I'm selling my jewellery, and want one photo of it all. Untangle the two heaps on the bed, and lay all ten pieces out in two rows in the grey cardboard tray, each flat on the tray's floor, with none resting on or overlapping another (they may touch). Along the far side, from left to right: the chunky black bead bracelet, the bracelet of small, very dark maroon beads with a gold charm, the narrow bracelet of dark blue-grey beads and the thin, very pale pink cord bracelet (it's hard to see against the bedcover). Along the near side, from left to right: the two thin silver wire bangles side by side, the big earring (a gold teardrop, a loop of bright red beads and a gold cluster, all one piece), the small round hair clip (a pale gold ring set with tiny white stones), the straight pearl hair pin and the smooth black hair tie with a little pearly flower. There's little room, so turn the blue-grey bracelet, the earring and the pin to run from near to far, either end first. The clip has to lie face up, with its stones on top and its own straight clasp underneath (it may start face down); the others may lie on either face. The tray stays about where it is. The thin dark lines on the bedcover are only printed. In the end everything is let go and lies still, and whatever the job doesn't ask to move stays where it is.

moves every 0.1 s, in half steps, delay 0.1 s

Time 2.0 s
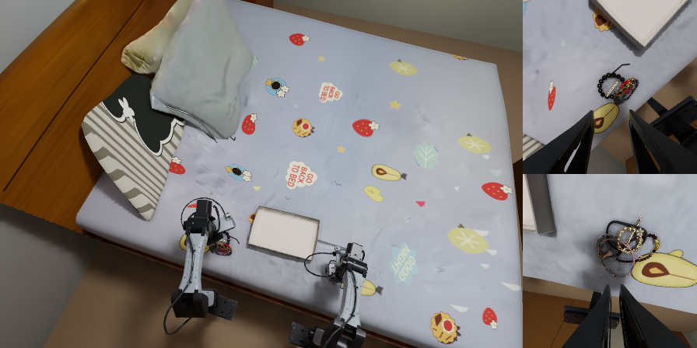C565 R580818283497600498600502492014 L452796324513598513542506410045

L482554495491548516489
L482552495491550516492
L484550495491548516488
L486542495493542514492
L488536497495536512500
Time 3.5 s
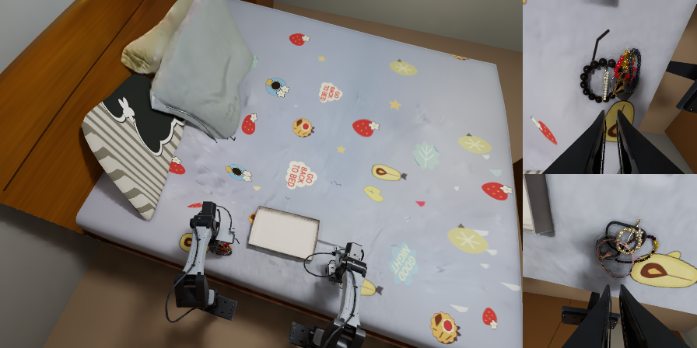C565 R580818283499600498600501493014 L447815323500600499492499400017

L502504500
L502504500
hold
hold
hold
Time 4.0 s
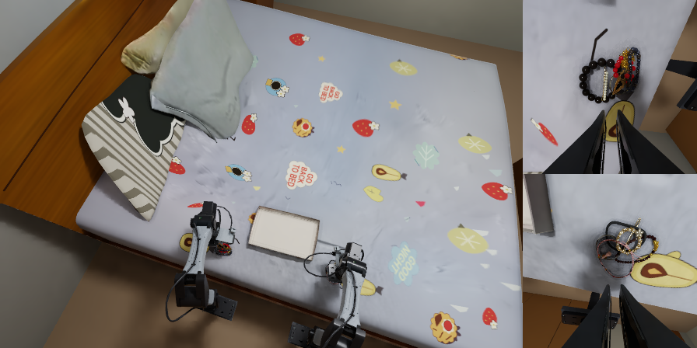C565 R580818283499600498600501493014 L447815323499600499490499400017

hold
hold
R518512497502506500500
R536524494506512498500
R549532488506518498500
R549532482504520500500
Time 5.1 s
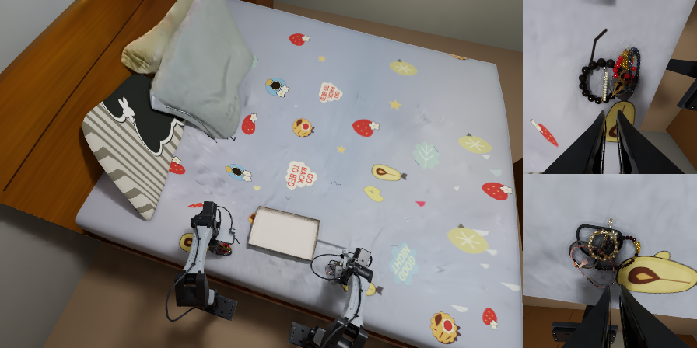C565 R588823282502600503599499484014 L447815323499600499490499401017

R506506494
R506506496
R504516496
R502524498
R500526498
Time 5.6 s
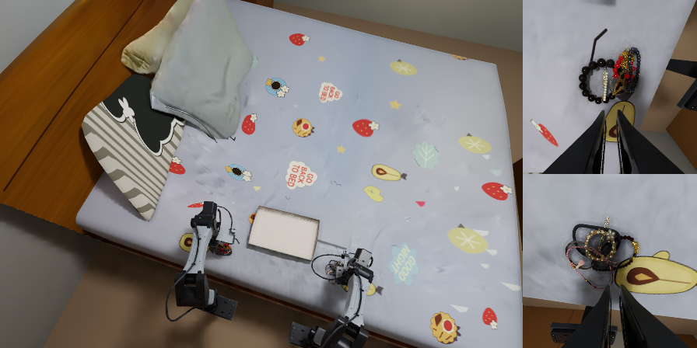C565 R589825281502600503599499483014 L447815323499600499490499401017

R500524498
R500520498
R500518498
R498518498
R498520500
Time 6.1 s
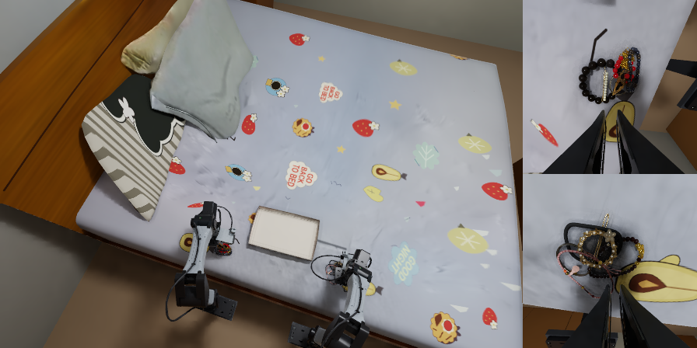C565 R589829281501600503599499483014 L447815323499600499490499401017

R498514498
R498508498
hold
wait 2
R500502500500502502495
R500502500500502502495
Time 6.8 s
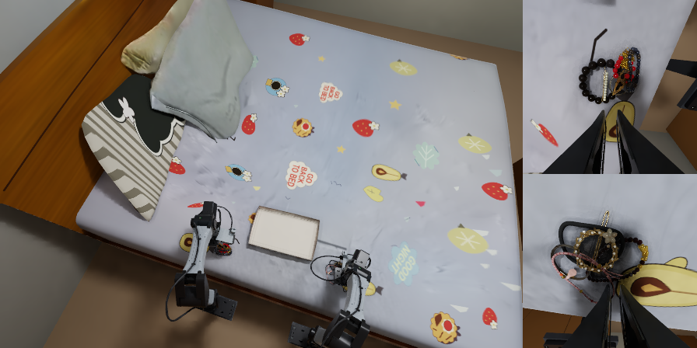C565 R589831281501600503599499483013 L447815323499600499490499401017

R500500500500500500495
R498500502500500500495
R498500502500500500495
R498500502500500500495
hold
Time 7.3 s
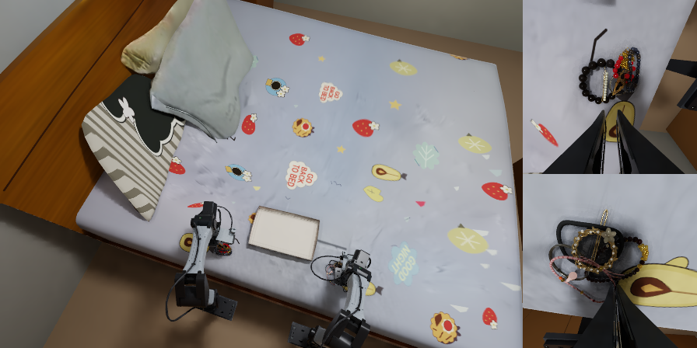C565 R589831281501600502598499482004 L447815323499600499490499401017

hold
hold
R498500502500500500506
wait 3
R506492508504500498500 L502500496500486500505
R511484519506502496500 L506500490500470500505
R509462516506502498500 L509500486500458500510
R509438516506504498500 L509496486502450500508
R501418528504512500500 L507492488504448500510
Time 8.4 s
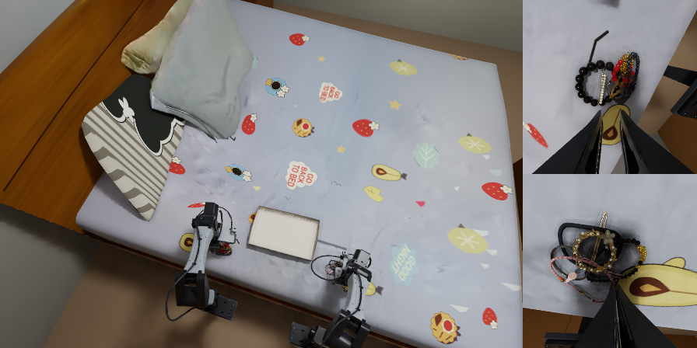C565 R589830281501600502598500482004 L448817321499600496501496400027

R492406542504518500500 L507488488506448500507
R492420544508520498500 L506486492506458500500
R477450559506520500500 L506486492506460500507
R461478564500520502500 L504488492506462500507
R453486574500520504500 L504488490506460500500
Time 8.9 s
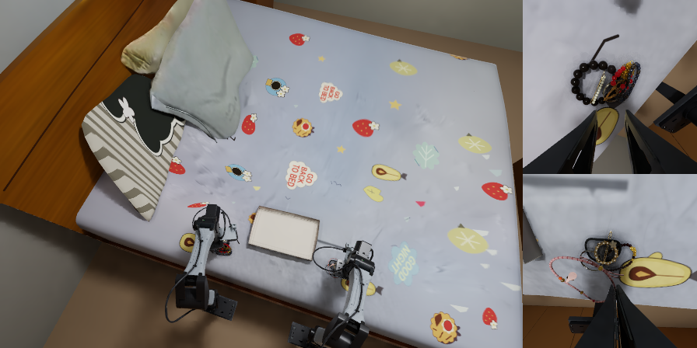C565 R586818288499600501597501474004 L449817319499600496526496404039

R450488576500524504500 L504488490506460500507
R452486576500526504500 L506488490506460500507
R452488576500526504500 L506488490506460500500
R450490576500526504500 L504488490506460500507
R448490578500526504500 L504488490506460500507
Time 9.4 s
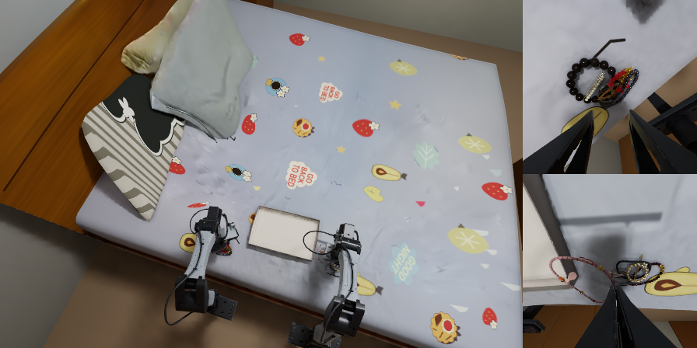C565 R576818302496600497593503464004 L450817317499600496547497412049

R448490576500524504500 L504488492506460500500
R449490574498524504500 L504488490506460500506
R448490576498524504500 L504488490504460500506
R450490576500524504500 L504490490504462500500
R451490572500524504500 L504490492506462500507
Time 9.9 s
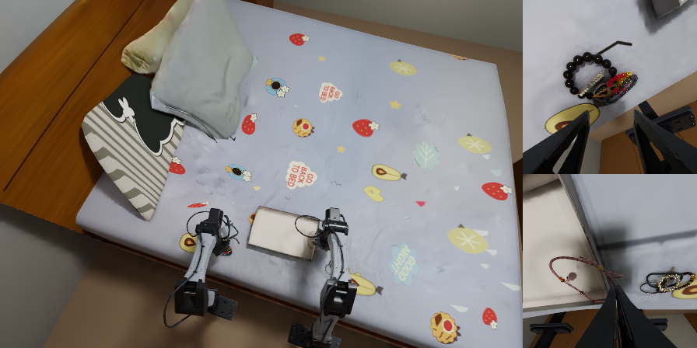C565 R566819316493600494588503452004 L451817315499600497565498424059

R455490564500522504500 L504490490506464500507
R461490558500518504500 L504488492506468500500
R466490548500516502500 L504488494506472500500
R474490539502512502500 L502490496504478500500
R483490525502508500500 L502490492504468500507
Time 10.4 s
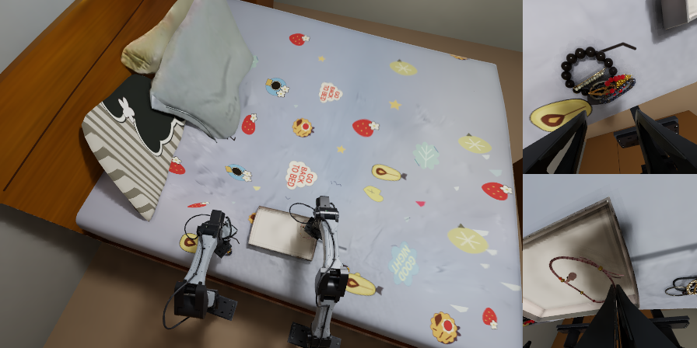C565 R558820327490599492582504443004 L453817313499600497577498436066

R489490514 L505490488504460498507
R494490508 L507490484506450498510
R496490506 L509488484506446500507
R496490506 L511488484506444500510
R496490506 L509490486504444500507
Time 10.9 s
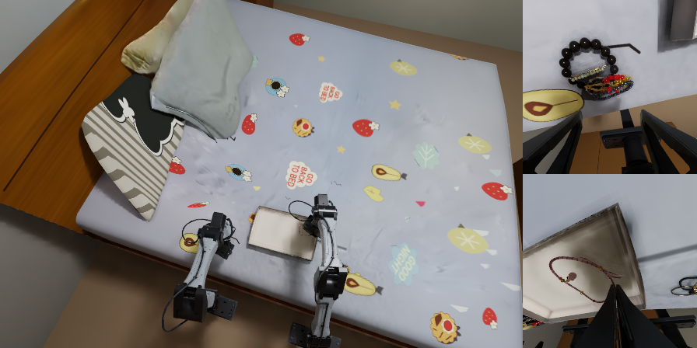C565 R557820329489599492580504440004 L454817311499600498590499456080

R496492506 L507492484504442500510
R498496504 L507492482504442498507
L505490486504456498500
L502490492504472498500
L502490496502484498500
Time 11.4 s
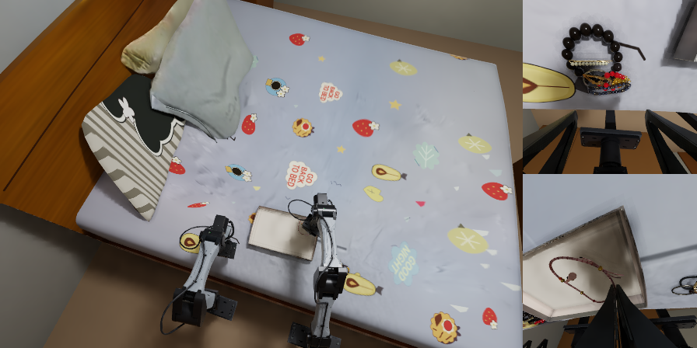C565 R556819330489599493580505440004 L455817309500600498599500484091

L502492496502490498500
L502492496502494498500
L500490496
L500492496
L500494500
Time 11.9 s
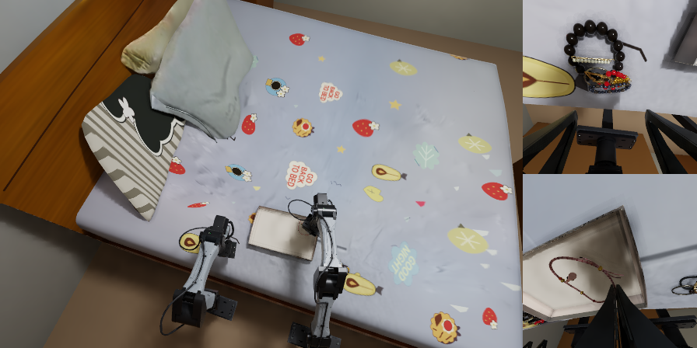C565 R556819330489599493580505440004 L455816308500600499599500489091

hold
hold
hold
R500508498498508502500 L500516506502494500500
R500518498494518504500 L497534512504488498500
R502528496492524506500 L495550514504484498500
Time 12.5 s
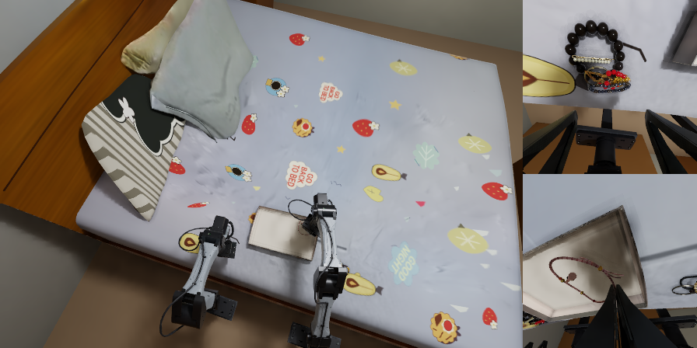C565 R556819330489599493579504439004 L456817308500600500599500490091

R502534494490528508500 L495552512502484498500
R500526492492522506500 L494540508498486500500
R502518492494516504500 L494526502496490500500
R506516490494510504500 L496516502496494500500
R506516490494506502500 L496512502
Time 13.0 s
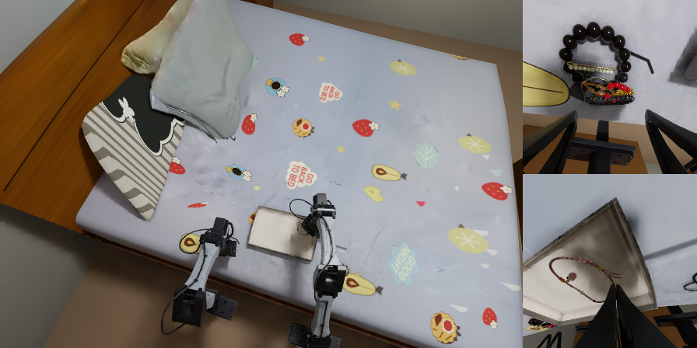C565 R555821330486599491572504431004 L456823310501600503600499497091

R506516490496504502500 L496512502
R508514490496504502500 L496512502
R508510492 L496512502
R506512496 L498518500
R502522498 L498524500
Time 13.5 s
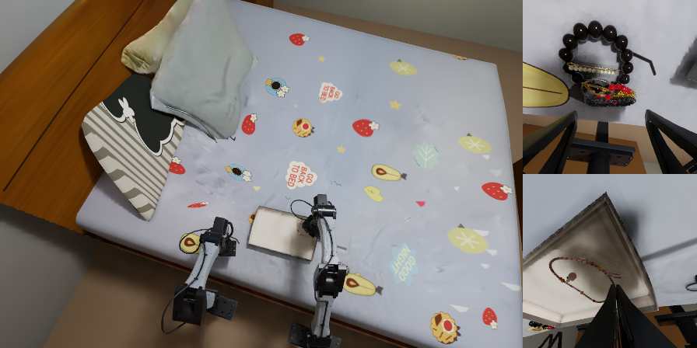C565 R556823329485598489571503429004 L455824311501600503600499498091

R498524498 L498526498
R498520498 L498522498
R500518498 L500518498
R500516498 L500518500
R500516498 L500518500
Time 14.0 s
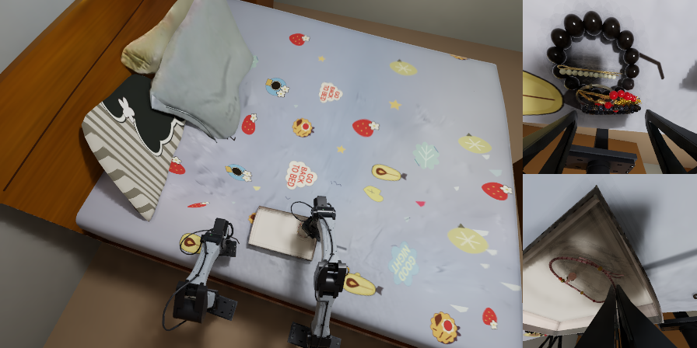C565 R556828329485598489570503429004 L455829311501600502600499498091

R500516498 L500518498
R500512500 L500514498
R498506500 L500508498
hold
hold
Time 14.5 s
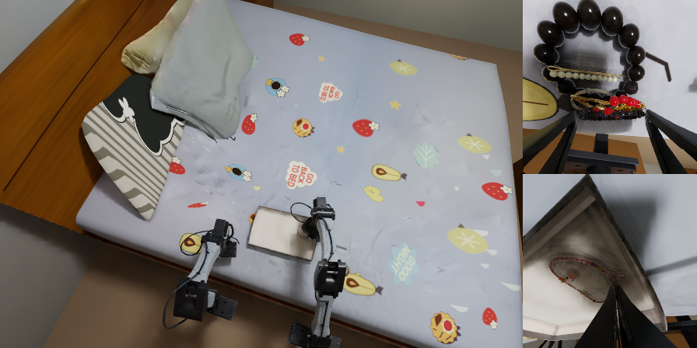C565 R556830328485598489570503429004 L455831310501600502600499498091

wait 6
R500500498500500500514 L500500500500500500495
R500500500500500500509 L500500500500500500495
L500500500500500500492
L500500500500500500492
L500500500500500500492
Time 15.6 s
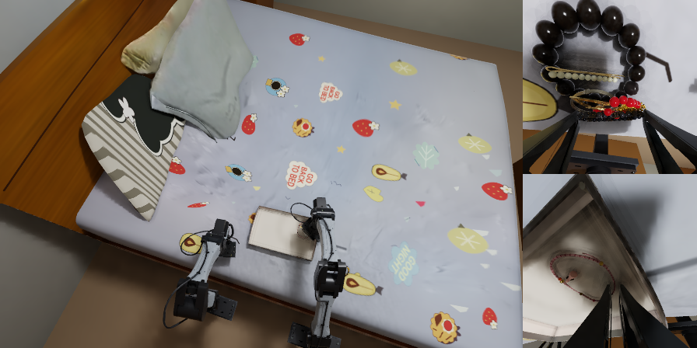C565 R556831328485598489570503429013 L455832310501600502600499498083

L500500500500500500494
hold
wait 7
R500492510504500500500 L502492510504500500500
R501484518508500500500 L503486520508500498500
R501470516508500500500 L503472514506500498500
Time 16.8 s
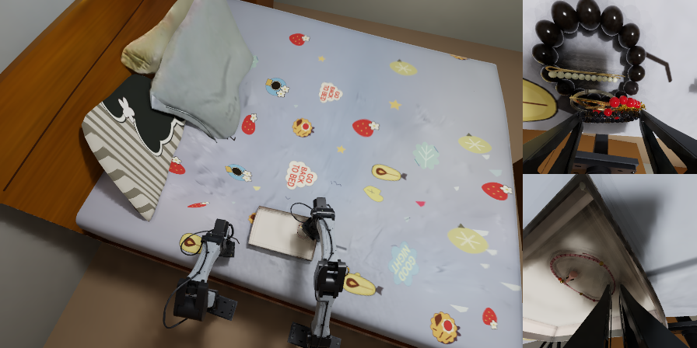C565 R556831329485598490570503429013 L455832310501600502600499498075

R501458512 L502460508506500500500
R508428496506502496500 L501432512506492498500
R515404487508506490500 L503406518508486496500
R532416465511506488510 L519408531508478494500
R548426454517508487510 L532426534506472492500
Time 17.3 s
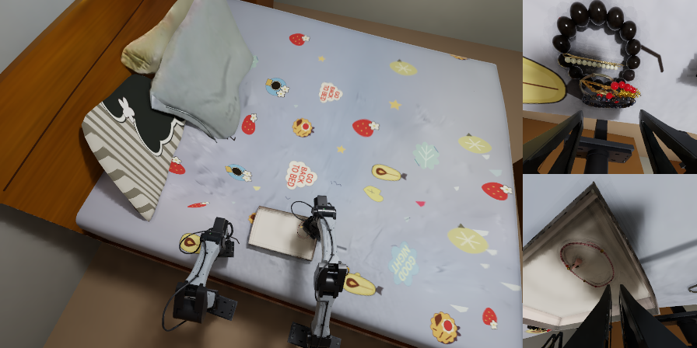C565 R556824327485598488570502428015 L455824309501600498600499502075

R561442435515508487506 L541442528502468492500
R565464427509506486509 L561462527498468492500
R562478421505504486509 L575476531496466492500
R560482421505500486505 L585482532494466492500
R560480421507500486509 L585486530492464492500
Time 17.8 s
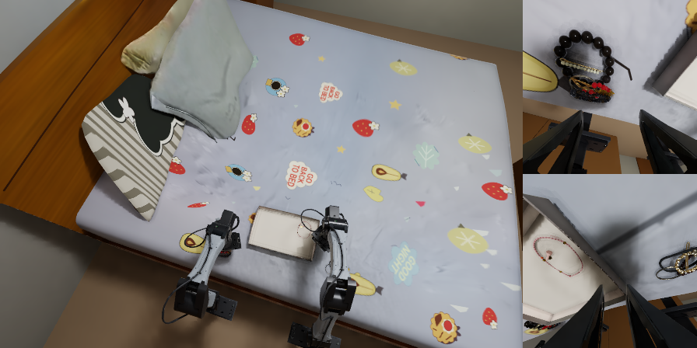C565 R566819315489599493564502423031 L465817314505600497598496520075

R560478423509498484509 L585484530494462492500
R558480423509498484500 L585484530494462494500
R558484421507498486509 L585484530494462494500
R558486419507498486509 L585486528492462494500
R558488419505498486505 L585486528492462492500
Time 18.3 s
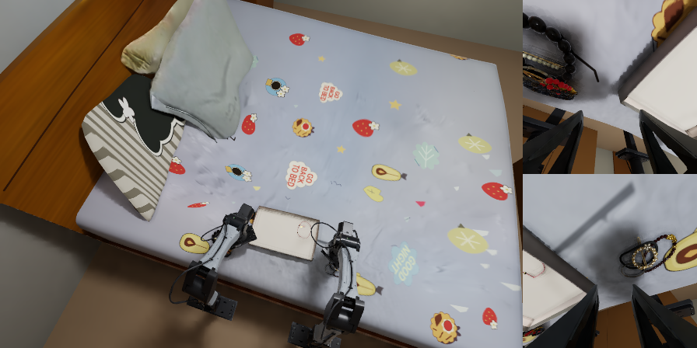C565 R576819299493600495561501421046 L481817319509599492592495539075

R539486444505494488500 L589486528490462492500
R521486471505492488500 L591486528490462492500
R511488486504492490500 L585488526490464494500
R507488488502494492500 L587488524490464494500
R507486488504494492500 L589488524490464494500
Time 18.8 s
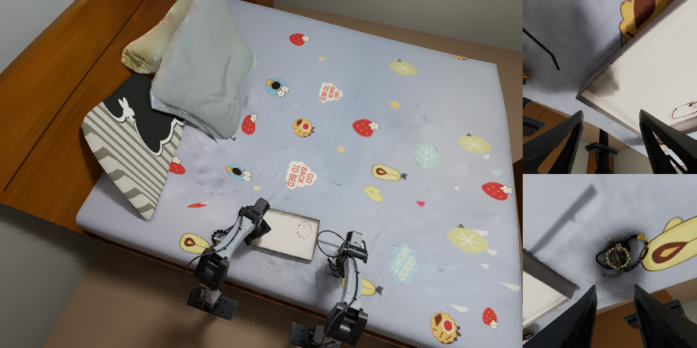C565 R581819292495600496561500421048 L498818324514598488581495558075

R506486490504496492500 L585488524492466494500
R506488492504496494500 L585488524490464494500
R504494496 L587488524488464493500
R502500496 L585488522490466494500
L587490520490466494500
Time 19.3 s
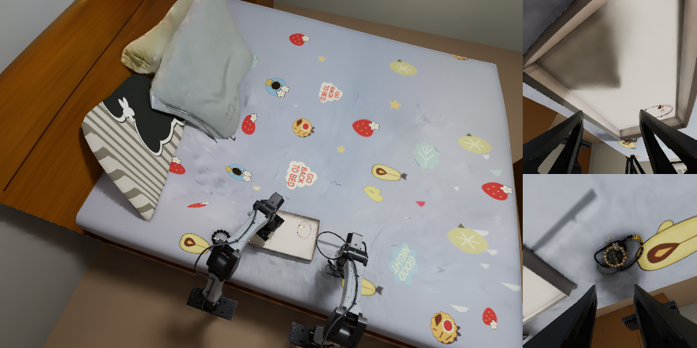C565 R582817291498600498563500422048 L514818330520597486567497574075

L585488520488466493500
L581490520490468494500
L557492513492476496500
L548490508492480498500
L546488508494482498500
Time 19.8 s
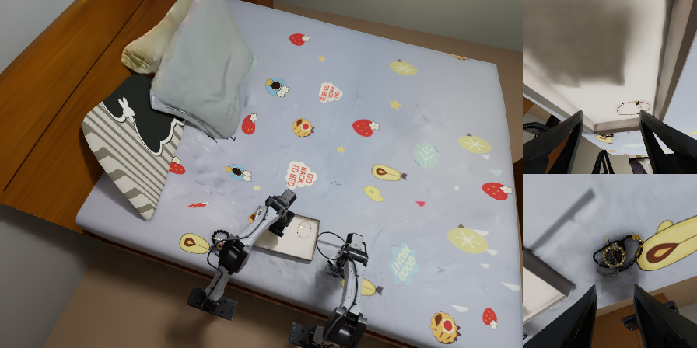C565 R582817291499600498563499422048 L528819334525595485552500585075

L548490510496484496500
L542492504494486496500
L534492502494490498500
L530492503496492498500
L530492503498492496500
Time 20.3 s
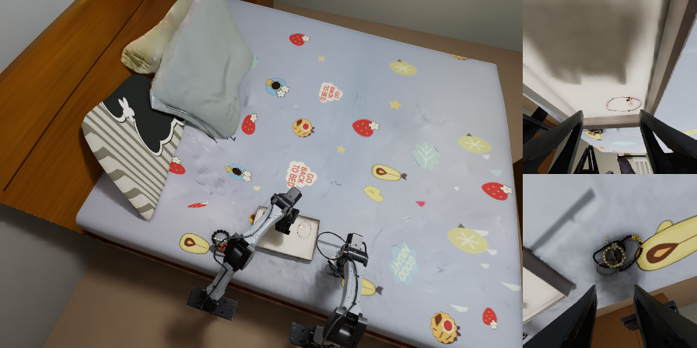C565 R582817291499600498563499422048 L534818336528595484543502590075

L530492501498494496500
L530492501498494498500
L526492499
L520494497
L514494497
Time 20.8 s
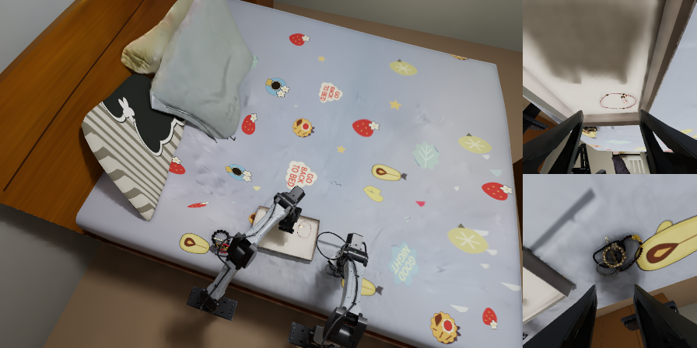C565 R582817291499600498563499422048 L538818338529594485539503592075

L512492497
L510494496
L510494496
L508496496
L506498496
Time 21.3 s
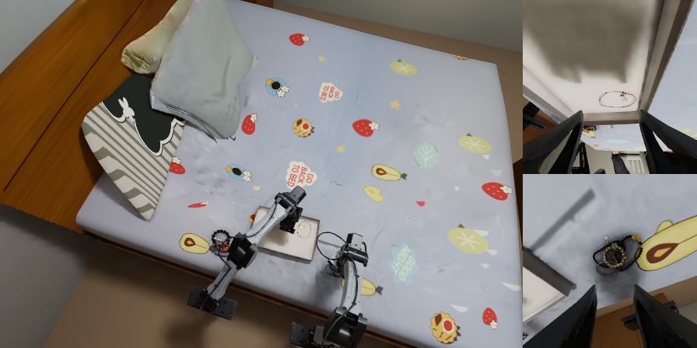C565 R582817291499600498563499422048 L539818337529594485539503592075

hold
hold
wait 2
R508512506500504500500 L470498491502512500495
R516524511500506500500 L443498479506524502495
R514528509498506500500 L435494477508526502500
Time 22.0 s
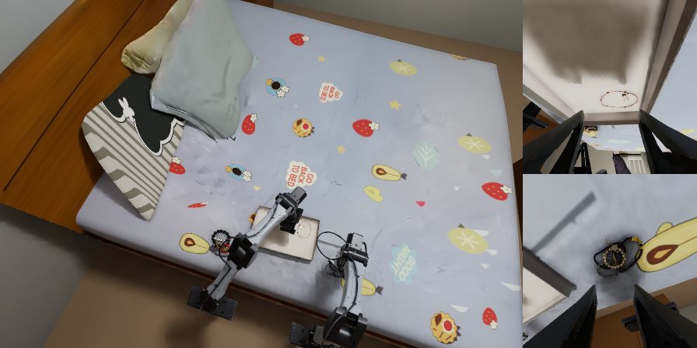C565 R583817292499600500562500422048 L538820335527594482541505591072

R514540507494508502500 L429470483516532497492
R516550507492510504500 L418458488520538495495
R516550505490510504500 L424462491520534497500
R506538498490506504500 L420472490520538499492
R500526498492504504500 L413480484520540501495
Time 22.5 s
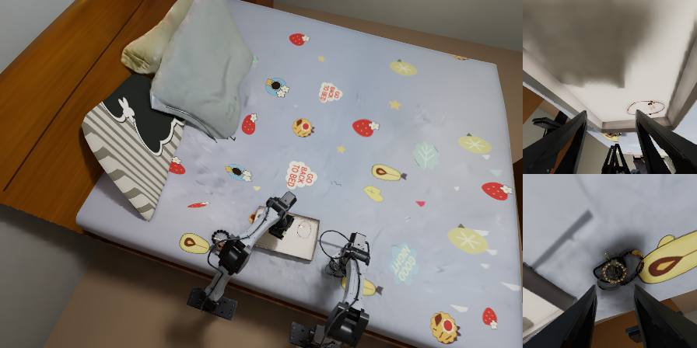C565 R586821294500600502559501419048 L525819329523595478557505582063

R500520496494502502500 L421482486520536503495
R500520498494502502500 L416478490522538501492
R498520496492502504500 L413480486522542501495
R500518496494502502500 L418482488520536503500
R500516498494502502500 L416484488522538503492
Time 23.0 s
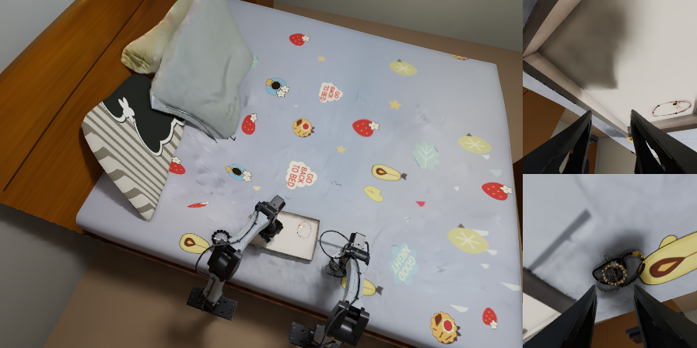C565 R586822294500600501559501419048 L511819324518596479573501568053

R500510498 L411486484522542503495
R500506500 L417486484518538505495
R500510500 L415486486520538505492
R500514500 L409490482520542505495
R500516500 L417492484518538505500
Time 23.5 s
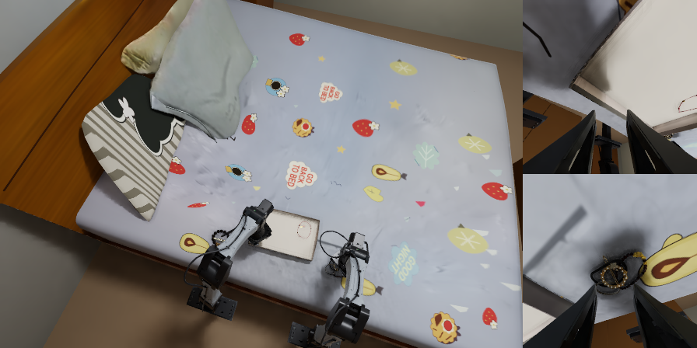C565 R586824294499600499558500419048 L498818319513597482586498552041

R500520496 L415490486520540505492
R500522498 L409492482520542505495
R500520498 L417494482518538507500
R498522496 L415492482520540507492
R500522496 L411496478520544507495
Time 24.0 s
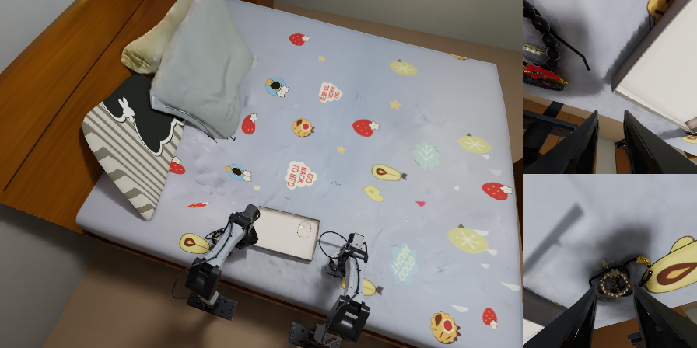C565 R586828294499600499558500418048 L484817315509599486594496533033

R498520496 L417498480518538507495
R498512496 L417496480518540509492
R500506498 L419498480516540509495
L419500478516540509500
L441500485514530509500
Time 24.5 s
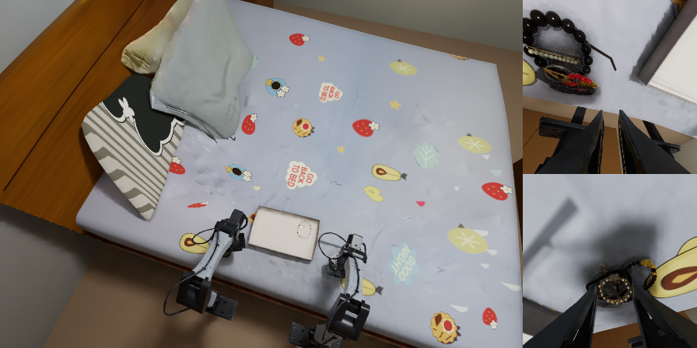C565 R586831294499600499558500418048 L470816311506599491599495513022

L449502486512528509495
L451502488510524508495
L451502486510522506494
L455502488510520506500
L461502488508518506500
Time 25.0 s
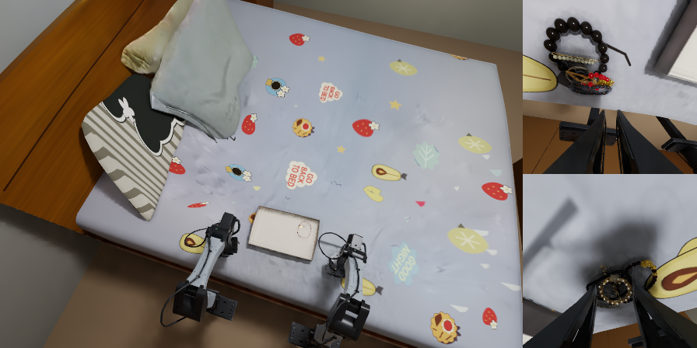C565 R586831294499600499558500418048 L463816309504600494600496500016

L463504488508516506500
L464504488508514506500
L464502488508514508500
L466502488508514508500
L472504491508510506500
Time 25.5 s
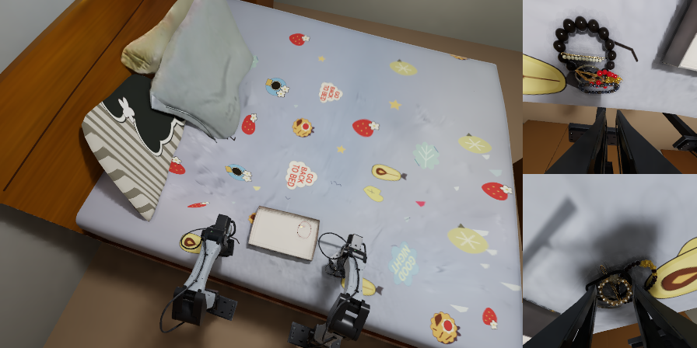C565 R586831294499600498558499418048 L459816308503600496600496493015

L476504491506508506500
L480504493506506506500
L482504493506504506500
L482504493506502506500
L482504493504502506500
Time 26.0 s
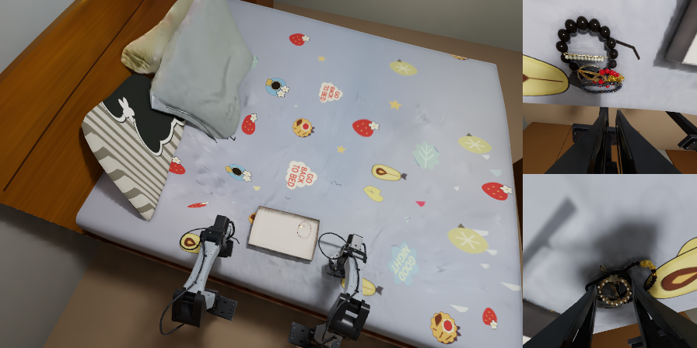C565 R586831294499600498558499418048 L458816307503600497599497490015

L484502495504502504500
L490502498
L494502500
hold
hold
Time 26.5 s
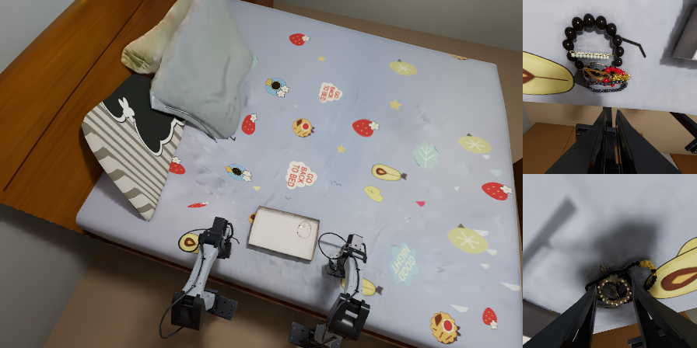C565 R586831294499600498558499418048 L455816306501600499599499488015

hold
hold
R500500500500500500495
R500500500500500500495
R500500500500500500492
R500500500500500500492
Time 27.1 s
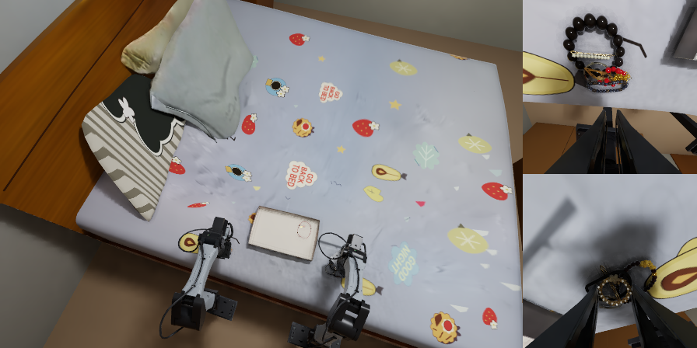C565 R586831294499600498558499418043 L455816306501600499599499488015

R500500500500500500492
R500500500500500500492
R500500500500500500492
R500500500500500500495
R500500500500500500495
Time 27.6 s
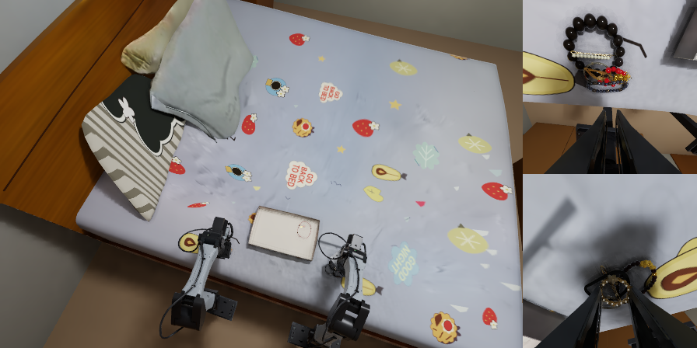C565 R586831294499600498558499418036 L455816306501600499599499488015

R500500500500500500506
hold
hold
hold
R504492508504500498500 L500500500500514500500
R507486518506500498500 L498500502500530500500
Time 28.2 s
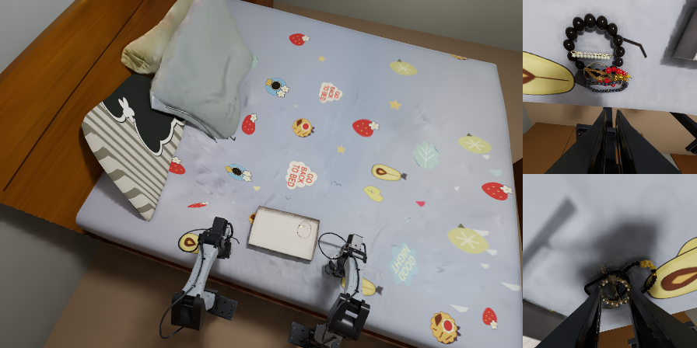C565 R586831294499600498558499418036 L455816306501600499599499488015

R502480508506500498500 L494500502500542500500
R496474498 L494502504500550500500
R494460494506500498500 L494502504500554500500
R492448492506500498500 L494502504498556500500
R486422499510492496500 L494502504498556500500
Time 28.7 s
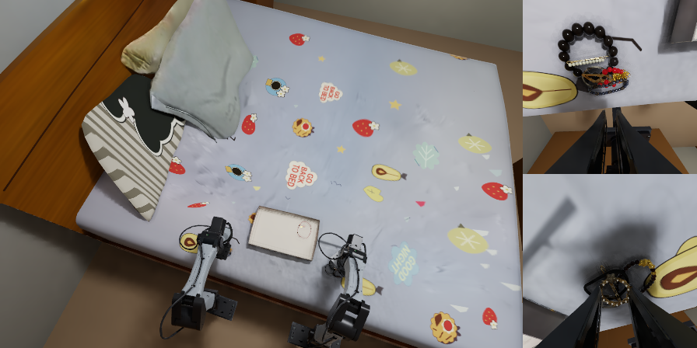C565 R586830293499600498558499418036 L454816307501600499594499465015

R481402511514486495500 L494502504498554500500
R489410522518488493500 L496502504498542500500
R466430542520484491500 L496504504498538502500
R442452545516482493500 L498504504498536502500
R424462549514482495500 L496504504498536502500
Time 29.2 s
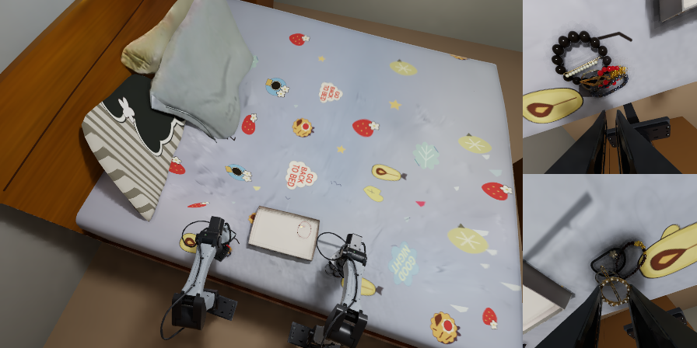C565 R581821293500600499563499422036 L453816307500600499581499441015

R424464551516486497500 L496502504498538500500
R423466553516490495500 L494504504498538500500
R423468555516490495500 L496504506498538500500
R423472557516490497500 L496504506498538502500
R423478557516490497500 L496504504498540502500
